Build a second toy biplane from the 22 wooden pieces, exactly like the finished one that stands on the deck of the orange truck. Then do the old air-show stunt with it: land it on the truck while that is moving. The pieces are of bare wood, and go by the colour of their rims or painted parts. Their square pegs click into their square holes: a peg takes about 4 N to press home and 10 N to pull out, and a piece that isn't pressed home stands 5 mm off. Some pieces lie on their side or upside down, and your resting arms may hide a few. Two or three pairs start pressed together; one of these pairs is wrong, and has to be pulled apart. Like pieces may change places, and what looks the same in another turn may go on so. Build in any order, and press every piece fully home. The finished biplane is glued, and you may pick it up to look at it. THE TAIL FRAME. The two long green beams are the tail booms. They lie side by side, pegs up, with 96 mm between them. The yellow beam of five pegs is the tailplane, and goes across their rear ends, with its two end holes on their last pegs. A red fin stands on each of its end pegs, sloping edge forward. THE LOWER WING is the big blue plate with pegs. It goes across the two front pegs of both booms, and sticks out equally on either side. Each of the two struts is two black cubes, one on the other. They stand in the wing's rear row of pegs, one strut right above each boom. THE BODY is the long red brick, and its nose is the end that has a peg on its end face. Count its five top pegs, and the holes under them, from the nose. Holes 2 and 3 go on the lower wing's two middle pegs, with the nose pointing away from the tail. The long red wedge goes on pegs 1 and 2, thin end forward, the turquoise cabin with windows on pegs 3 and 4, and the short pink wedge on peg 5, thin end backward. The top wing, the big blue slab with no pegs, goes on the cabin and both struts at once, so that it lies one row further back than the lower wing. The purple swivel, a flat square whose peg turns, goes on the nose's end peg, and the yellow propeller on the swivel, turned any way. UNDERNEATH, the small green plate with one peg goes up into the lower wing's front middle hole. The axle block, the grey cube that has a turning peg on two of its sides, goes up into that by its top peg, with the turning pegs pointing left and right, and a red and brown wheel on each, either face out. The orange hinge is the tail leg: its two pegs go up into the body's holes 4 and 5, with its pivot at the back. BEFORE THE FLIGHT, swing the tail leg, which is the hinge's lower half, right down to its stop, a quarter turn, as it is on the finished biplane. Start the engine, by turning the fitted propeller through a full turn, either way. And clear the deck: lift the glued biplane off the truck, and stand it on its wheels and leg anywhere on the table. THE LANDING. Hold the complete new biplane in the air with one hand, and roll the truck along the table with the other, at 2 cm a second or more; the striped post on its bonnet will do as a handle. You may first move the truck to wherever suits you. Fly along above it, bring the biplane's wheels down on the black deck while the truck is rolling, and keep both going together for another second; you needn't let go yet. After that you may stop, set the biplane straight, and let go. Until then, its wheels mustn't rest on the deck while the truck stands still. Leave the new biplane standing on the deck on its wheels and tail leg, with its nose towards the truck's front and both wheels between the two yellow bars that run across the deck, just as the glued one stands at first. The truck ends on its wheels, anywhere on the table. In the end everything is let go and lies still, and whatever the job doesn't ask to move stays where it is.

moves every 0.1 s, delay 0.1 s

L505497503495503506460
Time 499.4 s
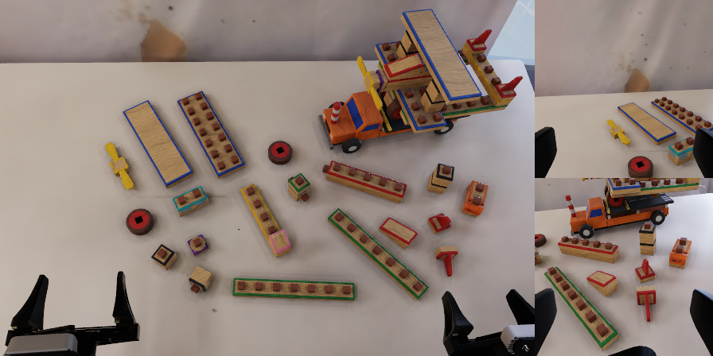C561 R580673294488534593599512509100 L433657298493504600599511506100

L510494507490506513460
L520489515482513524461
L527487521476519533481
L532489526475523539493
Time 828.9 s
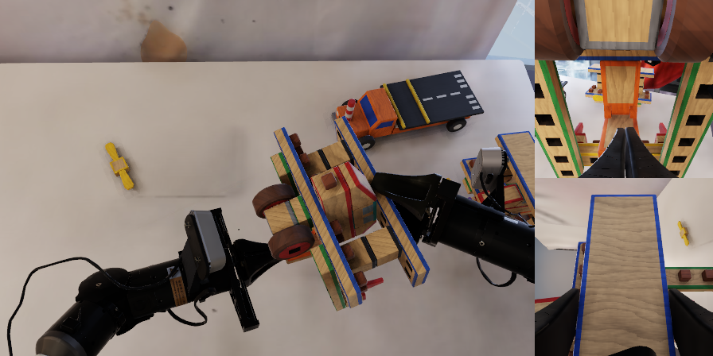C561 R534626315412514545518598506063 L507645303594513532532499405000

R497488496500498505490 L502514502499499503500
R497488496500498505490 L501511502498499503500
R497488496500498504490 L501511502498499503500
R498490497500499504490 L501510503498499502500
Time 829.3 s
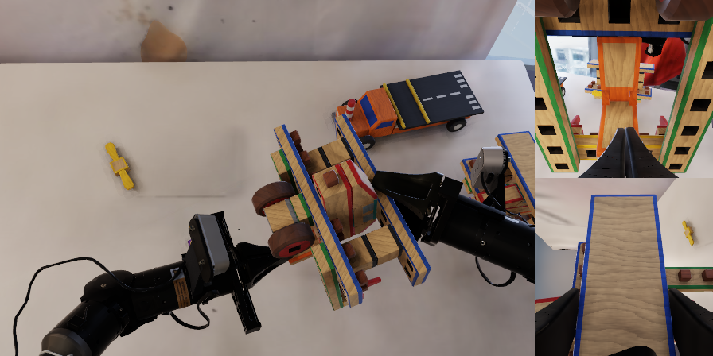C561 R534625315411512545516598506063 L508648303594514532532499405000

R498490497500499504490 L501510503499499503500
R498490497500499503490 L501510503498499503500
R498490497500499504490 L501510502498499503500
R498490497500499504490 L501510502498499503500
R498491497500499503490 L501509502
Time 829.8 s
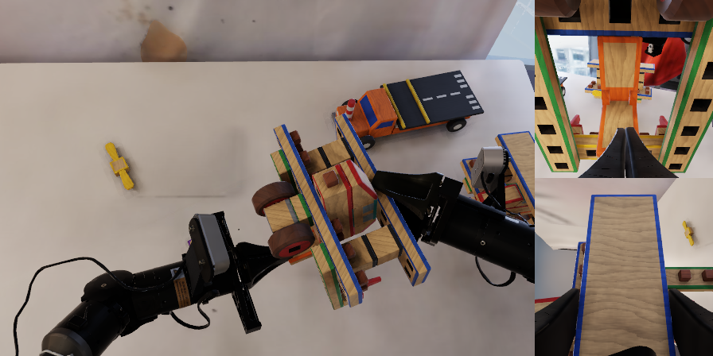C561 R534625315411512545517598507063 L508648303594514532532499405000

R498491497499499503490 L500508502
R498492497499499504490 L500506501
R498492497499499503490 L500506501
R498493497499499503490 L498494500501500500530
R498493498499499503490 L496482499502500497530
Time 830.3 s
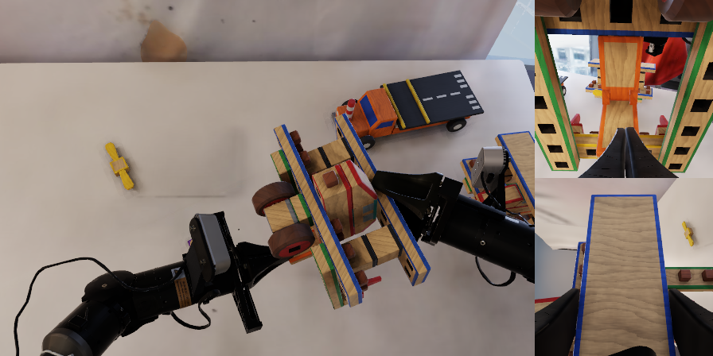C561 R534625315411512545517598507063 L508648304593514532533499406005

R499493498 L486486496501500498520
R500495499 L477490489
L466492500503497501500
R502505502501501498490 L458494514503491502500
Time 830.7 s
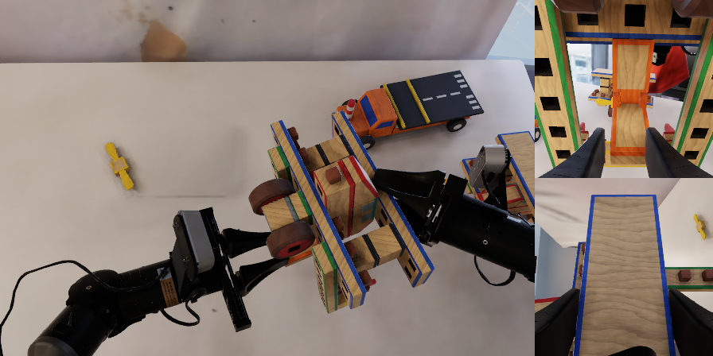C561 R532622314410507543511599505063 L503643303594511534534499406029

R502508504502501496490 L461489540504483502500
R502513504502501494490 L467477557507478500500
R502514504502501493490 L468472571508474499500
R502513504501501494490 L463471578508471499500
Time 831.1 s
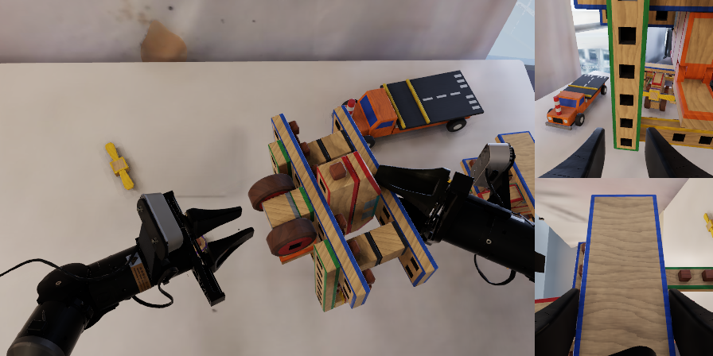C561 R532619313410505543508599507063 L491642316585514550550503414029

R502511504500501496490 L457474579507470500500
R502508504 L453475577505469501500
R502505503 L447479573503469501500
R501502502 L443482570501468501500
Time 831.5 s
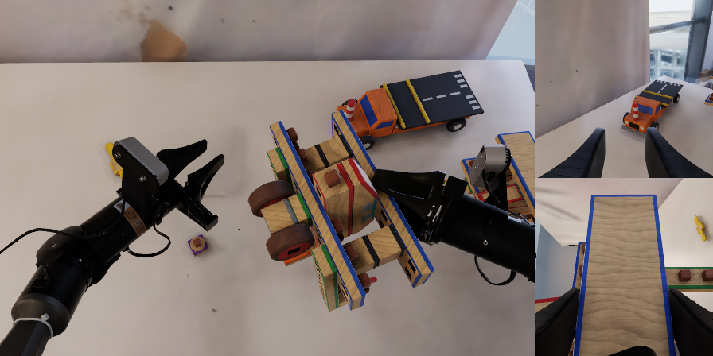C561 R532622314410508543513599508063 L478638341564514576575508435029

L438487566499467501500
L435492563496467500500
L432501558492467500500
L431508553488468499500
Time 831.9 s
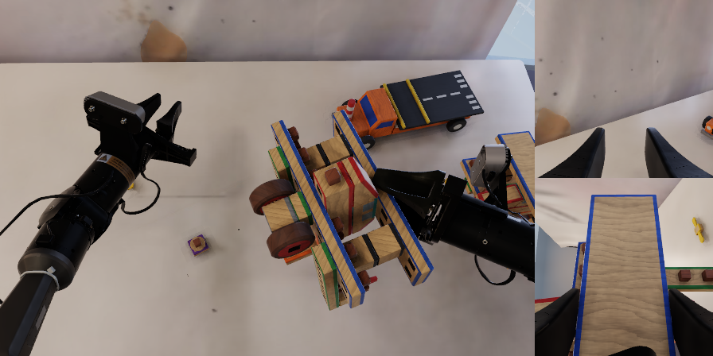C561 R533622314410509543513599507063 L458639363532521592593509465029

L429516546484467498500
L428521540482466497500
L427527530480465495500
L426531522479463494500
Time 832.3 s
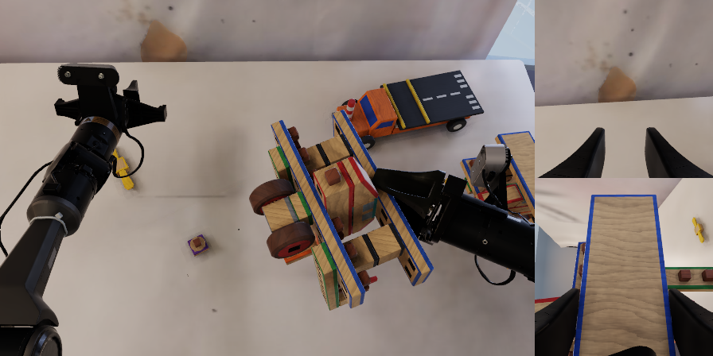C561 R533622314410509543513599507063 L435650378497541591600507500029

L437544509473465491500
L448553499468467488500
L473562486462475483500
L494566477458482478500
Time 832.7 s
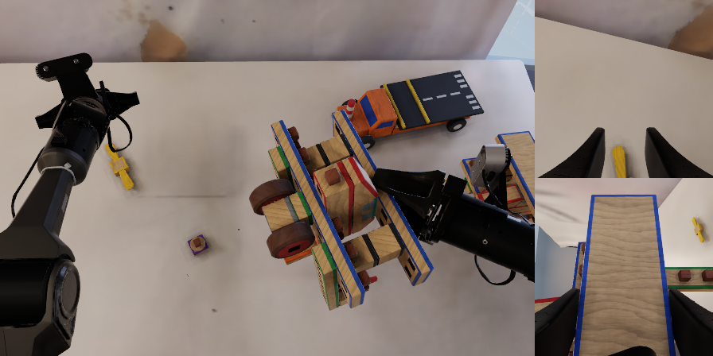C561 R533622314410509543513599507063 L416670380471571564593506537029

L512559473461490476500
L522550473466495475500
L516533483479497482500
L507520494490498490500
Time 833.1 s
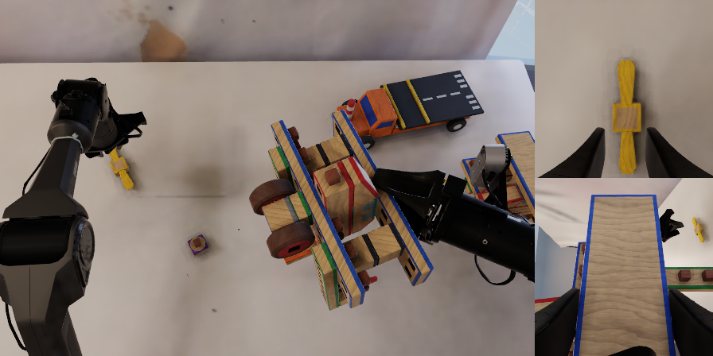C561 R533622314410509543513599507063 L420693369487597520588503547029

L499505502499498496500
L496494506503499499500
L496489507504499500500
L496488507504499500500
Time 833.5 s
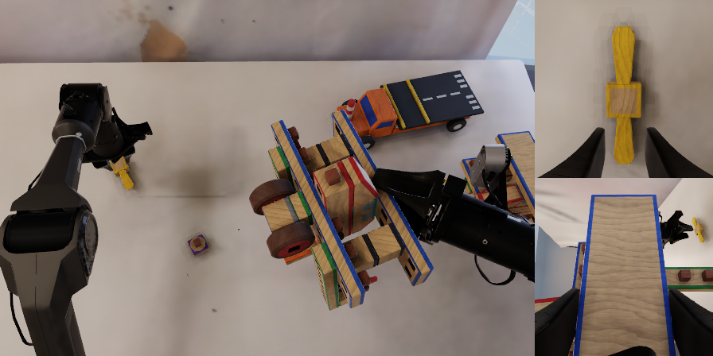C561 R533622314410509543513599507063 L422699367492599511588502547029

L496488507504499500500
L495488507504499500500
L496490506504499500500
L497493503
L499494502
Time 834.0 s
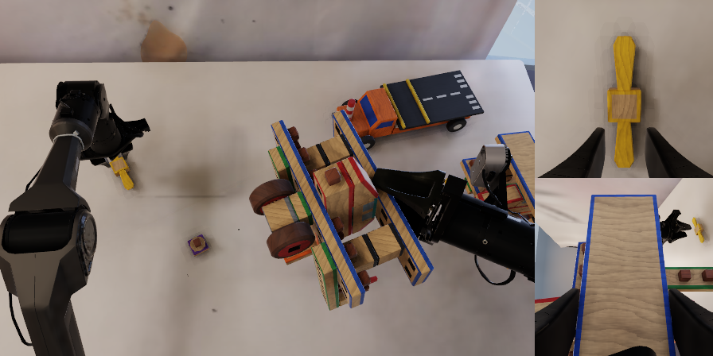C561 R533622314410509543513599507063 L421698368491599513588501548029

L500495502
L500498502
hold
hold
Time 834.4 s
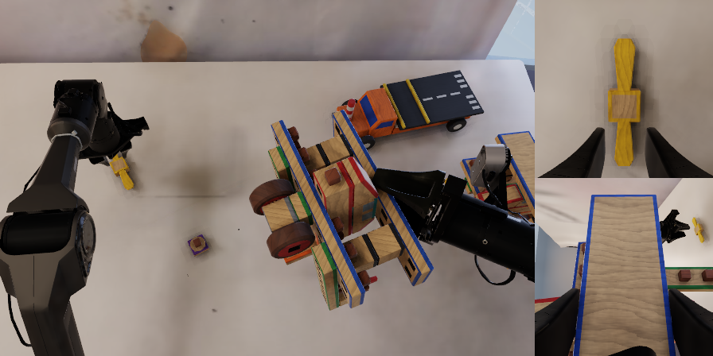C561 R533622314410509543513599507063 L421696369492599514588501548029

hold
hold
hold
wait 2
L498511502500500500517
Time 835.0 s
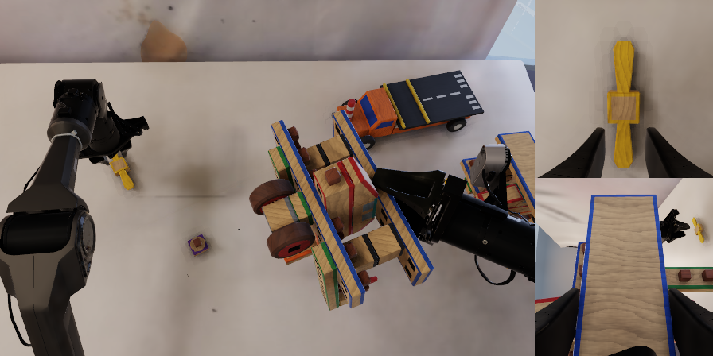C561 R533622314410509543513599507063 L421696369492599515588500548029

L497522505500501500517
L496530506500501500508
L496538504
L497535501
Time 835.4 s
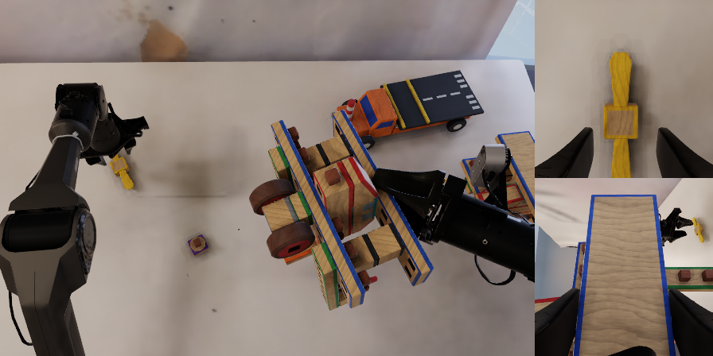C561 R533622314410509543513599507063 L420700372491598518588499547046

L498530499
L499522498
L500517498
L500513497
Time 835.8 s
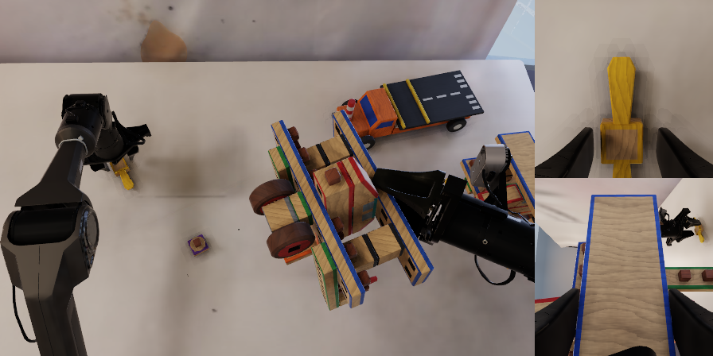C561 R533622314410509543513599507063 L419707373491598518588499547046

L500511496
L500509496
L500509495
L500509495
L500509495
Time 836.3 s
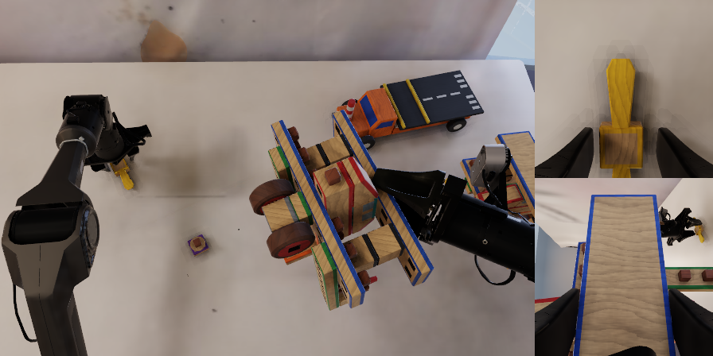C561 R533622314410509543513599507063 L419708373492598518588499547046

L500508496
L500505498
L501502499
hold
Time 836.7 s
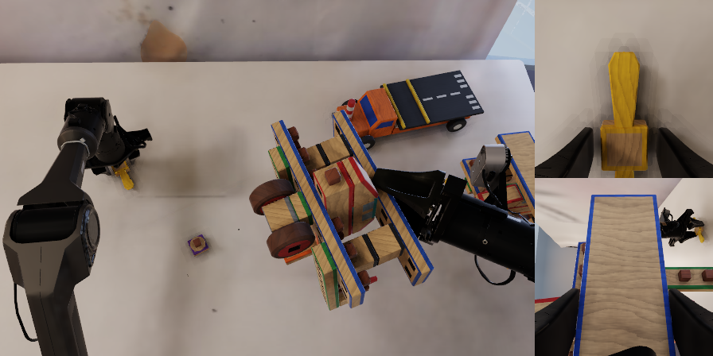C561 R533622314410509543513599507063 L419710372492598516588500547046

hold
hold
L500500500500500500460
L500500500500500500460
L500500500500500500469
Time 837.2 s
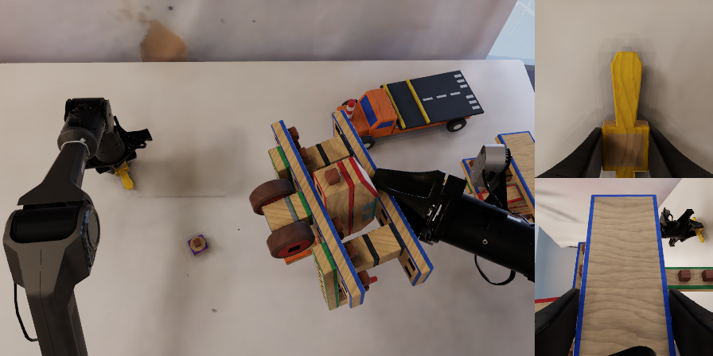C561 R533622314410509543513599507063 L419710372492598516588500547031

L500500500500500500470
L500500500500500500470
L500500500500500500470
L503487498
L505474496
L522463481
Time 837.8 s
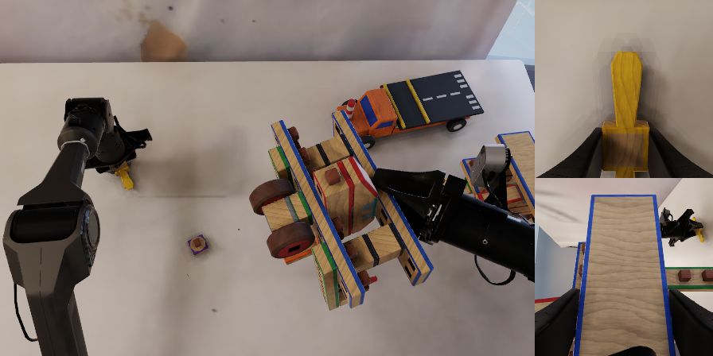C561 R533622314410509543513599507063 L419709371492598516588500547031

L539455468
L550459455500500499490
L553466447
L546473439499501500490
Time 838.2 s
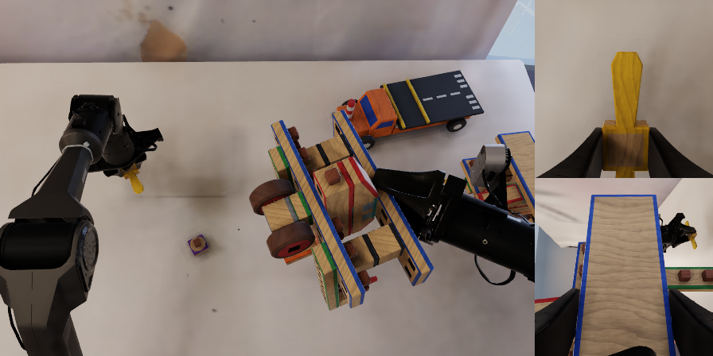C561 R533622314410509543513599507063 L431696361493599515588499547031

L540477437
L533481434
L529485432
L525495438
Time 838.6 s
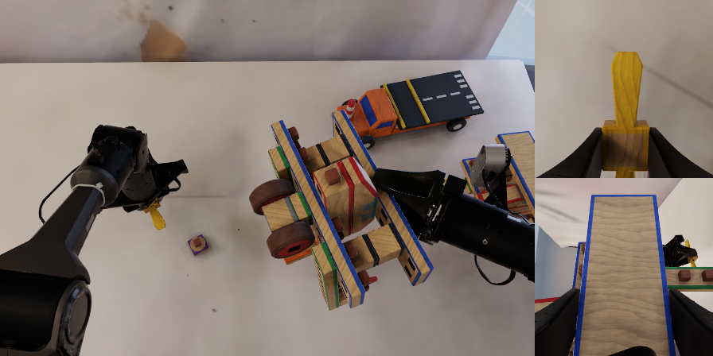C561 R533622314410509543513599507063 L445689338493599513589500547031

L522503445501500500490
L518510468
L515513488
L509508500
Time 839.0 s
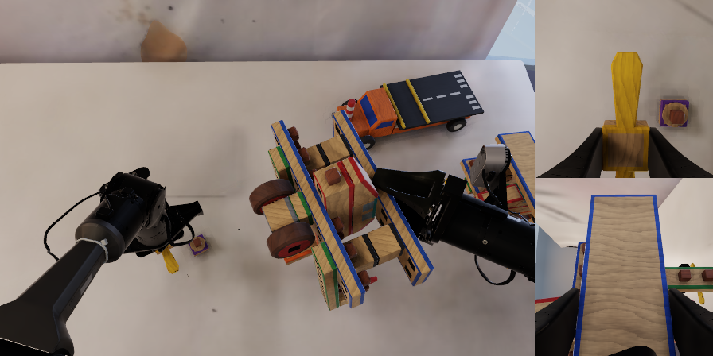C561 R533622314410509543513599507063 L452690321493599513588500547031

L504503503
L501502502
hold
hold
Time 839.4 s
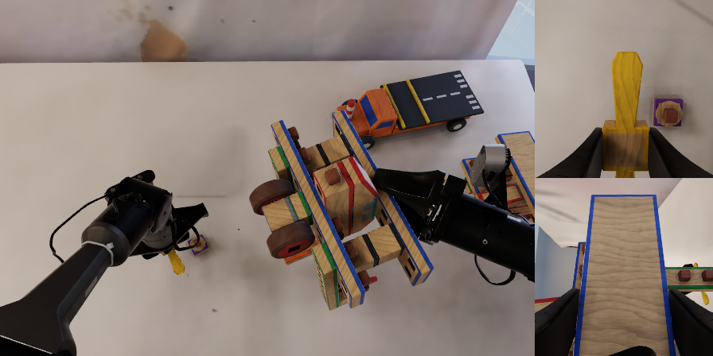C561 R533622314410509543513599507063 L453691321494599515588499547031

L507506504500502501490
L514511508500502500490
L519514512500503500490
L522513515500503499490
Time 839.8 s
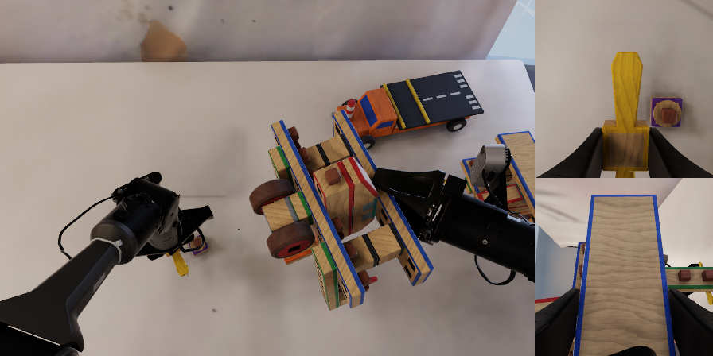C561 R533622314410509543513599507063 L456695322493599513589500545031

L523512517501504499490
L523512517501504499490
L517510512
L510506508502500500490
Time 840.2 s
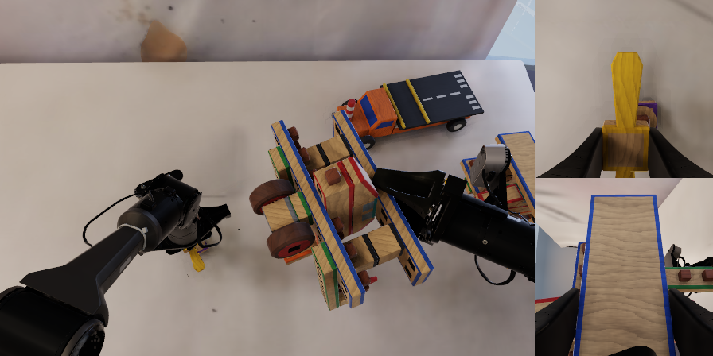C561 R533622314410509543513599507063 L462700326494599512591501541031

L505503505
L503501505
L502500504
L501499503
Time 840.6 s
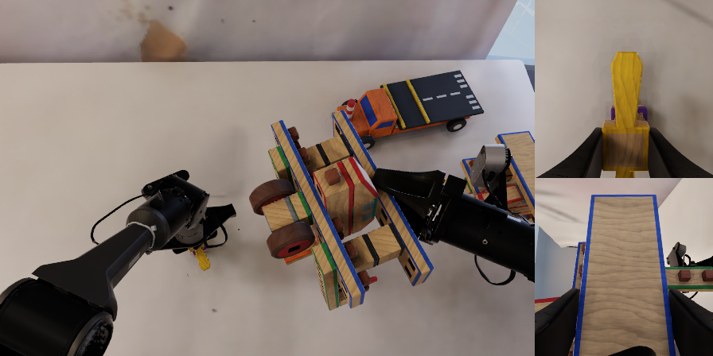C561 R533622314410509543513599507063 L464702327494599513591500542031

L501498503
L501498502
L501498502
L501499502
L501499502
L501499502
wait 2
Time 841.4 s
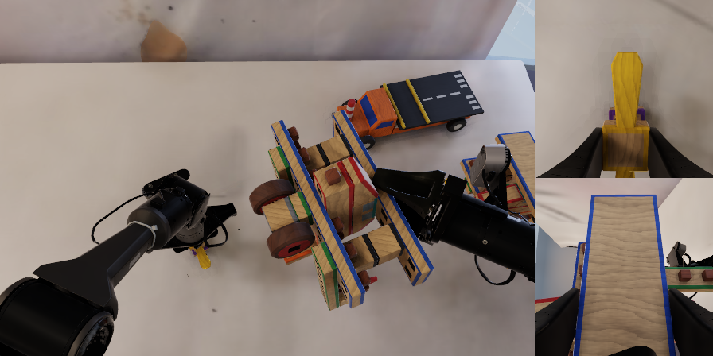C561 R533622314410509543513599507063 L464702327494599514591500542031

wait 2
L500501499
L501502499500500502490
L501503499
L500504499
L499503500
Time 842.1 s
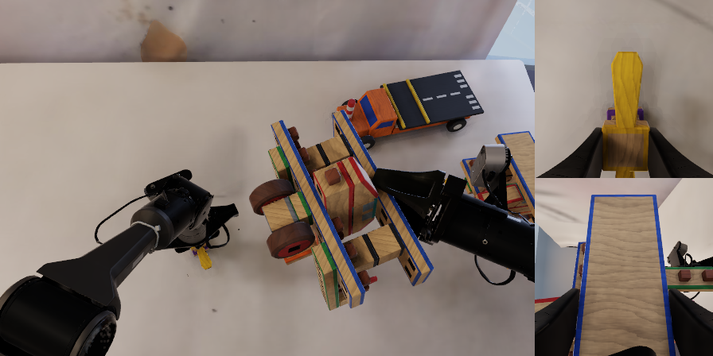C561 R533622314410509543513599507063 L464702327492599514591501542031

L500503500
L500503499
L499502499
hold
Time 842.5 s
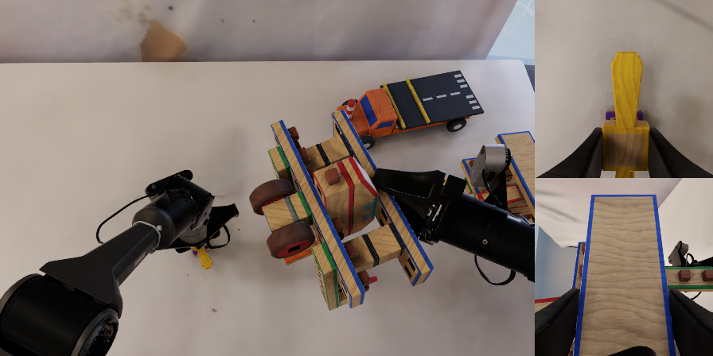C561 R533622314410509543513599507063 L464703328492599515591501542031

L499501498
L499502498
L499503498
L499504498
L499504498
L499505499
L499505499
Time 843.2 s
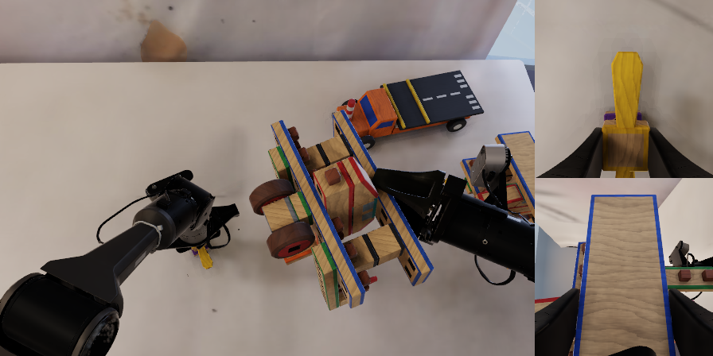C561 R533622314410509543513599507063 L464703328492599515591501542031

L500505499
L499507499
L498512495498499501490
L497517491496499501490
L495523486494499502490
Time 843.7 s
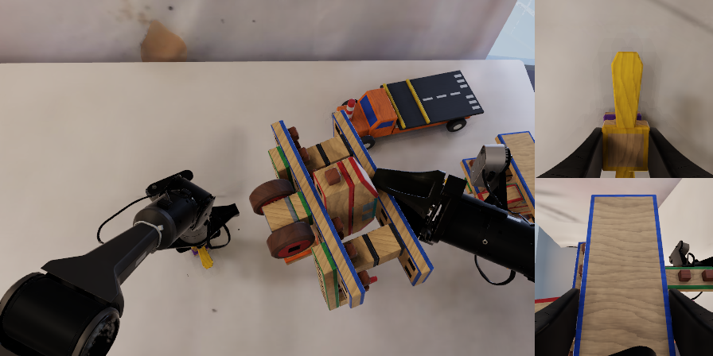C561 R533622314410509543513599507063 L464703328492598515591501542031

L493528482492499503490
L493527482492499502490
L494526483492499502490
L496520489495500501490
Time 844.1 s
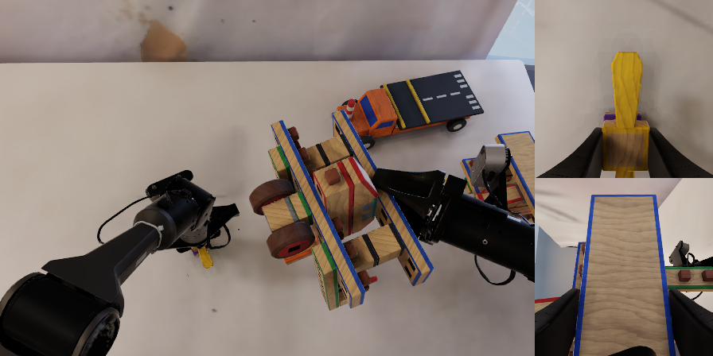C561 R533622314410509543513599507063 L464703328492598516591501542031

L498513496498501501490
L499511499499501500490
L500508501500501499490
L499509499
L500510498
L500510498
L500510498
L500510498
L500510498
L500510498
L499510498
L499510498
L500502499500500500490
L500493500
L498491498499501499490
L496489496497501498490
L498490497497501498490
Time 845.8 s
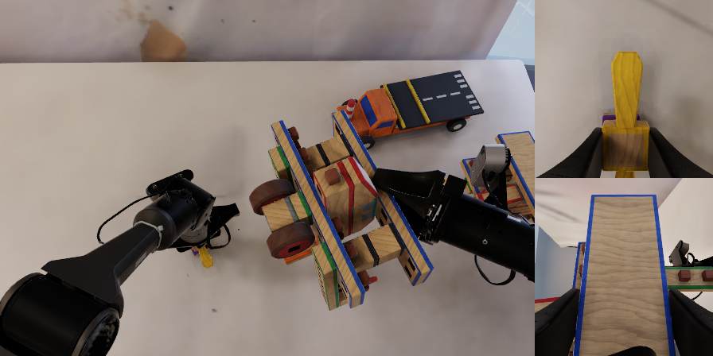C561 R533622314410509543513599507063 L465703328492598516591500541031

L498492498
L500495499500499499490
L500498500
L500499500501498500490
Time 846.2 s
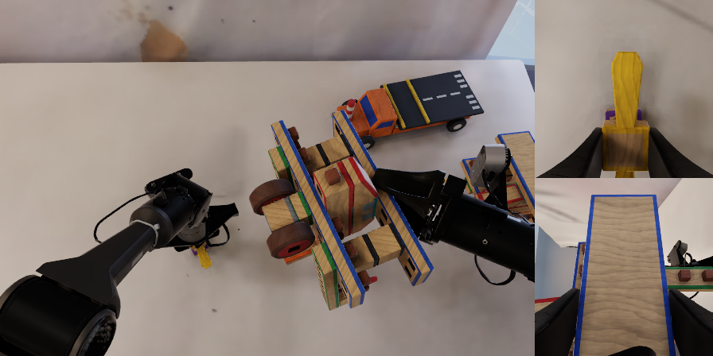C561 R533622314410509543513599507063 L464702328493599514592501540031

L500500499
hold
hold
hold
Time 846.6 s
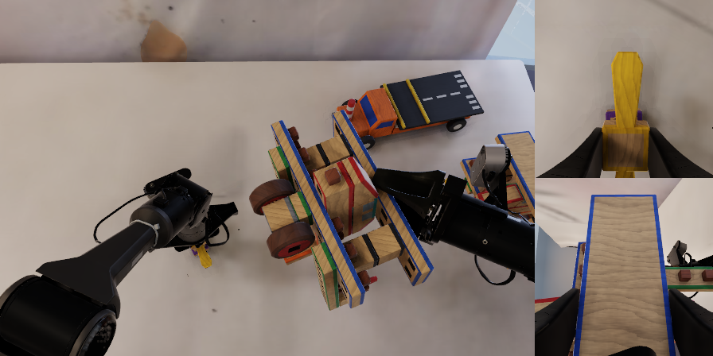C561 R533622314410509543513599507063 L464702328493599514591500542031

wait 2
L500500498
L499501498501500500490
L500502499
L501502500
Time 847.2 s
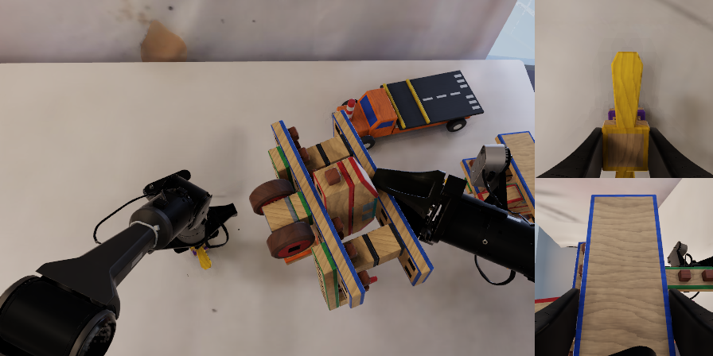C561 R533622314410509543513599507063 L464702327493599514591501542031

L501502500
hold
hold
hold
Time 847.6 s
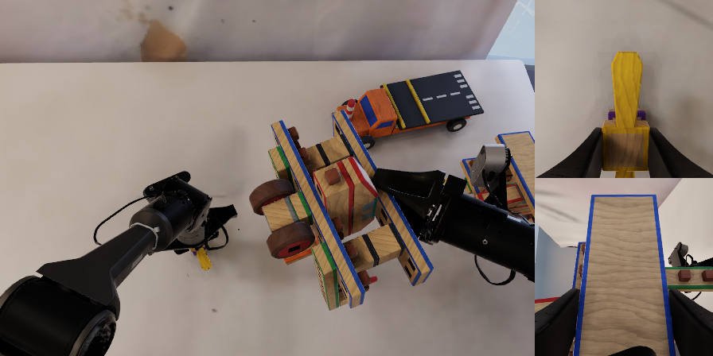C561 R533622314410509543513599507063 L464703327493599515591500542031

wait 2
L501501500
L500502500
L500503500
L500504500
L500504501
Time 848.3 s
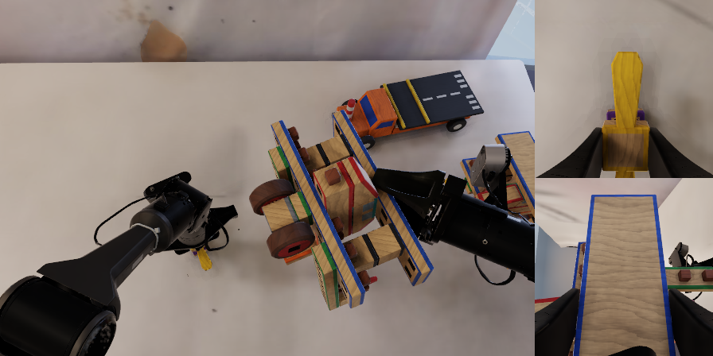C561 R533622314410509543513599507063 L464703327493599516591500542031

L500504501
L500506501
L500506501
L499512497498500501490
L497517493496500502490
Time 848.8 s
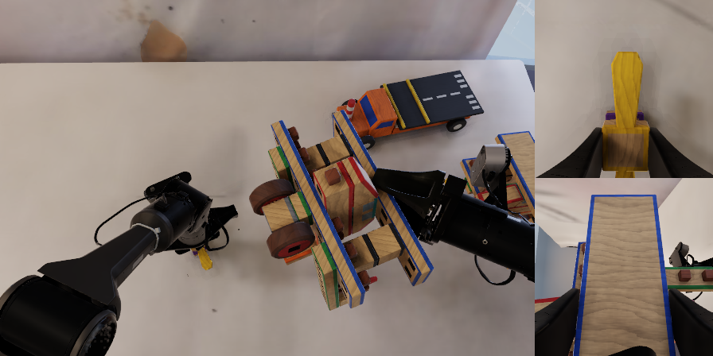C561 R533622314410509543513599507063 L464704328493598516591499542031

L495521488494499503490
L494523483492499503490
L493521483492499503490
L494518484492499503490
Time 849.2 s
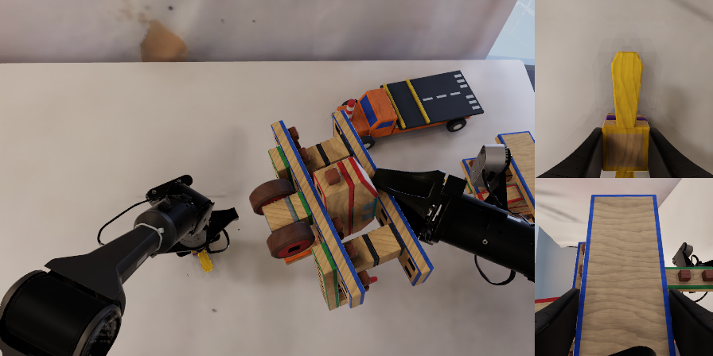C561 R533622314410509543513599507063 L464706327493599515591500542031

L496511491495500502490
L498505497498500501490
L499503499499500501490
L500500502500500500490
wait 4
R500518501502500492490 L500500500
R500536503504499483490 L500499500
R498555503508497473490 L501485500501500500490
R497567503512495467490 L501472501
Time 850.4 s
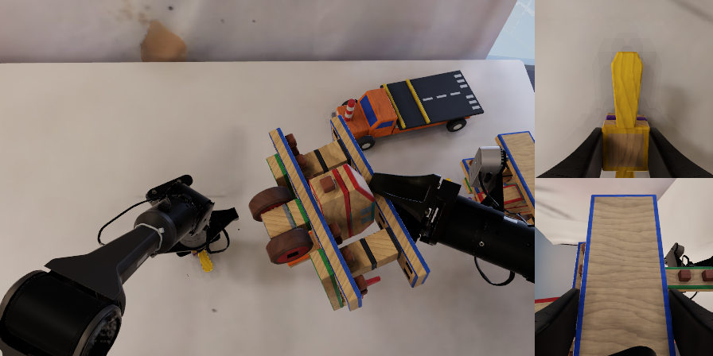C561 R532627314411515542521597510063 L464706327493598516591500542031

R498566501514493466490 L509448503507500496490
R499560499516491468490 L517430504512500493490
R501543499513492475490 L524421501516500489490
R502530499510494482490 L527419497518500487490
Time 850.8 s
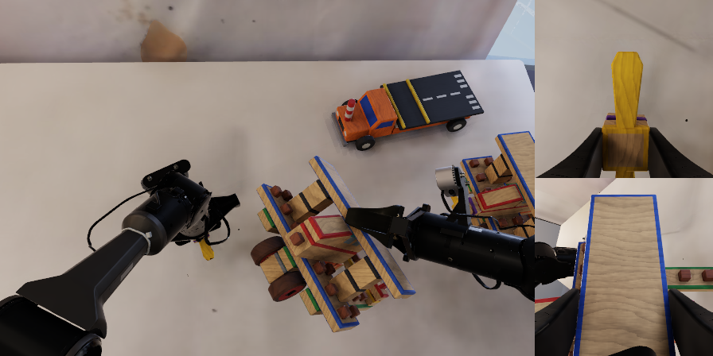C561 R531647314416539538550583525063 L467690330496597525591493541031

R502517499507496489490 L526420489518500485490
R502509500505498493490 L526421484517500484490
R502506501503499495490 L523421476516500482490
R503505501502500496490 L521422471515500481490
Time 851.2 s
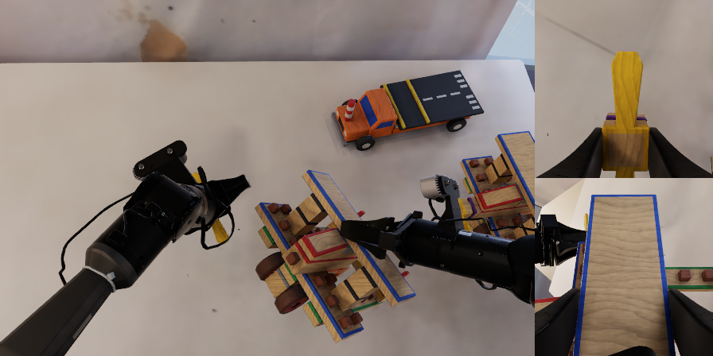C561 R530651313418545536556577532063 L476665327511589544589471537031

R503505501502500496490 L518425464513501480490
R503504501502500497490 L516427459512501480490
R502503501502500497490 L515433450508502478490
R501502501 L513438444505503477490
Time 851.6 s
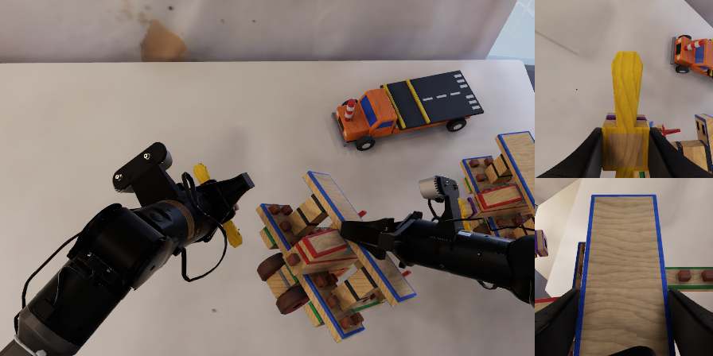C561 R531652313419546536557575532063 L482641317529577557580448529031

R501502500 L517458436496505479490
L521475430489507480490
L528505454487505487490
L533526479489503494490
